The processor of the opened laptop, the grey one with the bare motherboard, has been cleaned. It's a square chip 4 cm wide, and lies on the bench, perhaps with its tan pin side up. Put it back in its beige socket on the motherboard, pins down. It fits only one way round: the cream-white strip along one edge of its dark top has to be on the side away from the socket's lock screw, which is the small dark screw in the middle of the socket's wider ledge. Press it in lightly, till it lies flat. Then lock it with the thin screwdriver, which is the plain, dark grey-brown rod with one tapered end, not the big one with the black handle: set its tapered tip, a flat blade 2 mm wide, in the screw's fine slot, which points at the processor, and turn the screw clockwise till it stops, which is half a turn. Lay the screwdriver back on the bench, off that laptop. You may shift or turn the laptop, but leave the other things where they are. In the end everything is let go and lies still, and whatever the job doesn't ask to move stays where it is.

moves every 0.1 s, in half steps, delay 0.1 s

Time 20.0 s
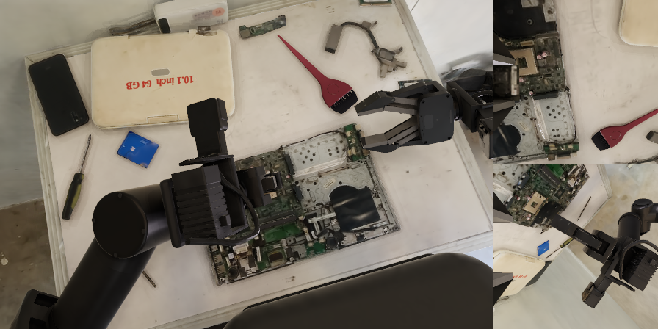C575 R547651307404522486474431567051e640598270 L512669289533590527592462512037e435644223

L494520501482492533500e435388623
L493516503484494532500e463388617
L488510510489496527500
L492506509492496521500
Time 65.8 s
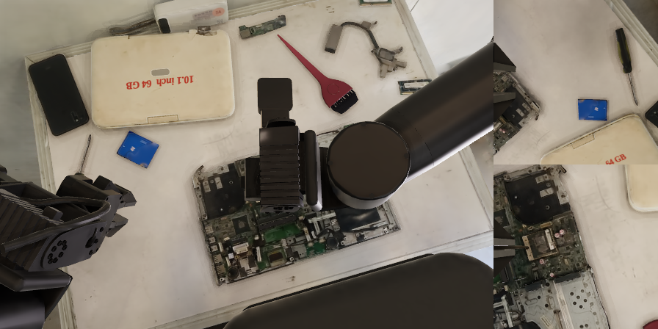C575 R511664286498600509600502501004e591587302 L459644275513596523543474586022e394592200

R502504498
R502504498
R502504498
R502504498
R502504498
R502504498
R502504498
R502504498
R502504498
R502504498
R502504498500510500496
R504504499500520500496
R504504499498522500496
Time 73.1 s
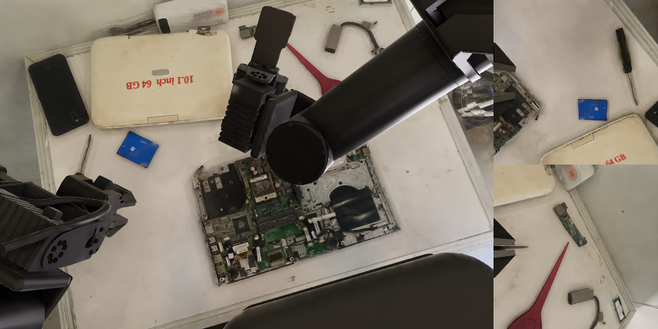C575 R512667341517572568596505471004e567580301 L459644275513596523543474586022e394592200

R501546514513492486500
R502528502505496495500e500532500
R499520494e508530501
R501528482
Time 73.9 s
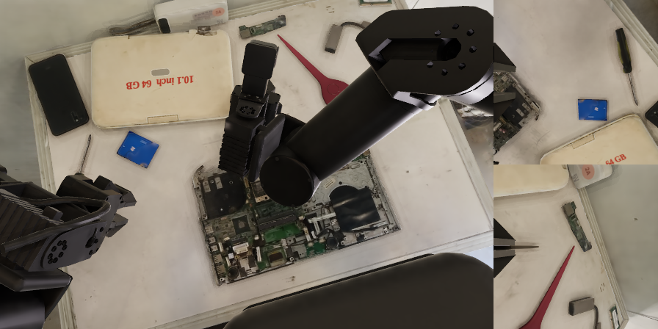C575 R511678338518566573597500476005e560591300 L459644275513596523543474586022e394592200

R500520490e507528497
R499512494e510522500
R503516494
R503514496
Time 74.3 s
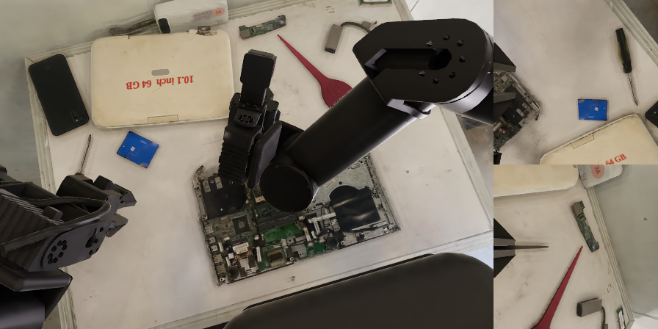C575 R510681337518566573597500476005e560595299 L459644275513596523543474586022e394592200

R501514494
R499514496
R499514494
R501512496
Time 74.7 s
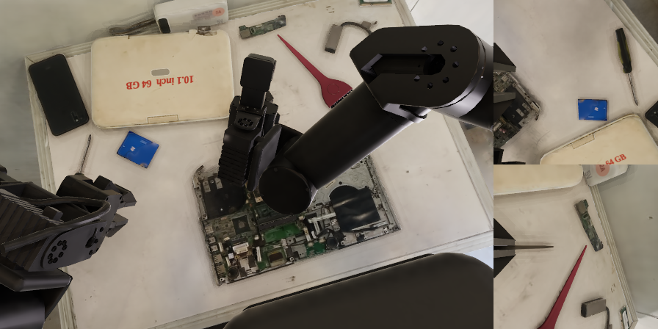C575 R510683337519566573597500475005e560596299 L459644275513596523543474586022e394592200

R500508498e508512499
R502506498e510510500
R504504499
R504504499
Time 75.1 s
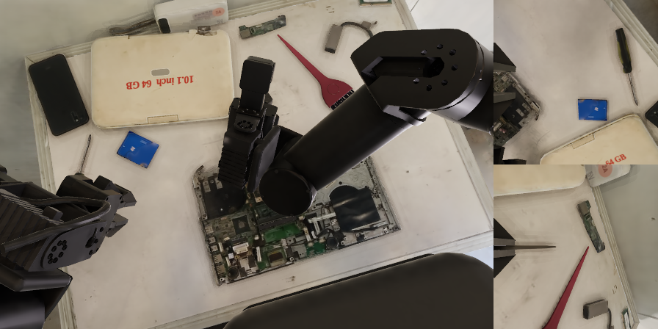C575 R510684337518566573597500476004e561598299 L459644275513596523543474586022e394592200

R502504498
R502504498
R502502498
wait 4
R500500498498500500514
R500500498500500500505
R498498502
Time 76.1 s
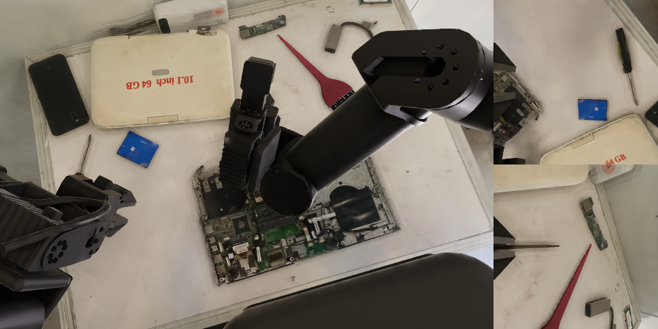C575 R511684336519566572597500475012e561598299 L459644275513596523543474586022e394592200

hold
hold
hold
hold
R500498502500500500511
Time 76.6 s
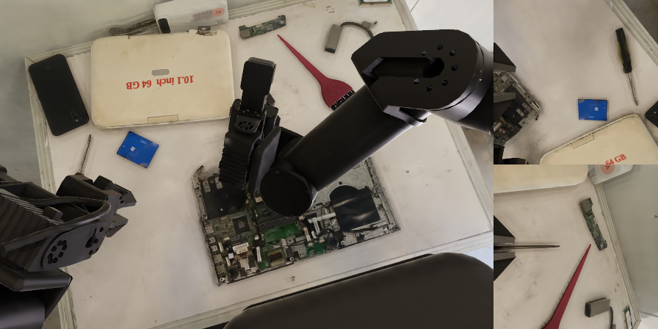C575 R510684336519566573597500475009e561598298 L459644275513596523543474586022e394592200

R500498502500500500511
R500498502500500500508
hold
hold
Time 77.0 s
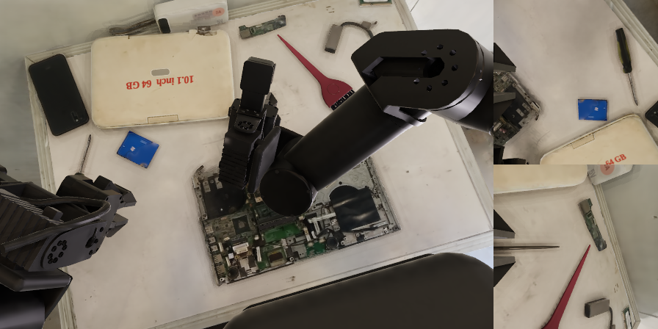C575 R510684336519566573597500476020e561597299 L459644275513596523543474586022e394592200

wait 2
R499464492500500500508
R497428485500500500508
R488410477500500502527
R487412471502500502523
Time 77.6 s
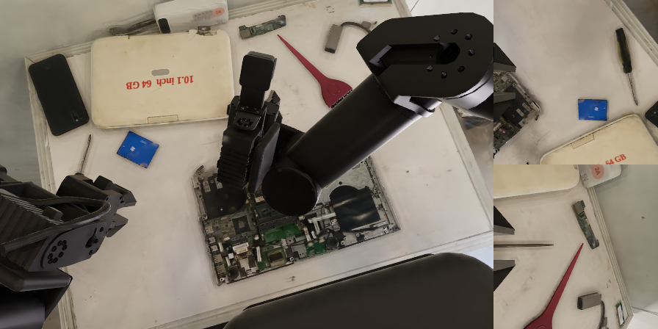C575 R510673333519567572597499475034e561591300 L459644275513596523543474586022e394592200

R491448482502498502515
R495482495
hold
hold
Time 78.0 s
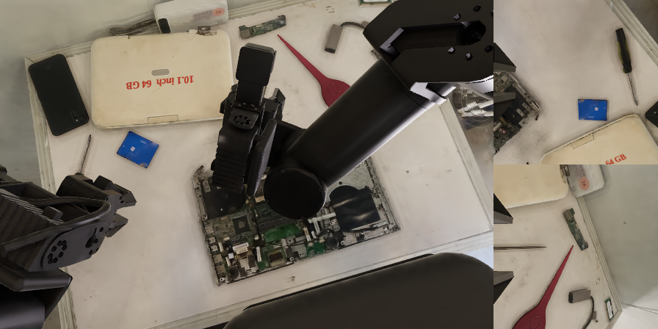C575 R509667331518566573597500475049e562585300 L459644275513596523543474586022e394592200

hold
hold
hold
hold
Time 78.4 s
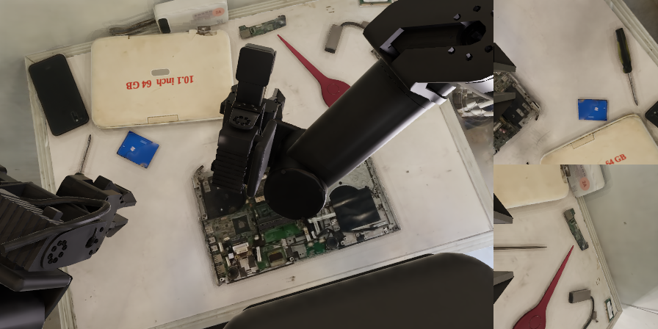C575 R509667331518566573597500476049e562585300 L459644275513596523543474586022e394592200

hold
hold
hold
hold
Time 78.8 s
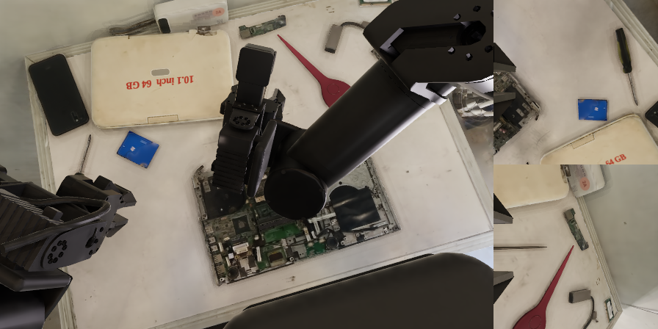C575 R509667331518566573597500476049e562585300 L459644275513596523543474586022e394592200

hold
hold
hold
hold
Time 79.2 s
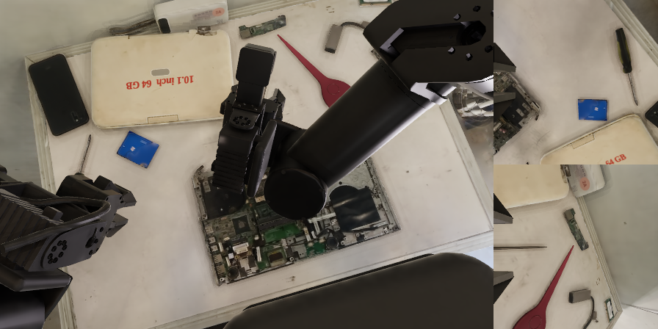C575 R509667331518566573597500476049e562585300 L459644275513596523543474586022e394592200

done
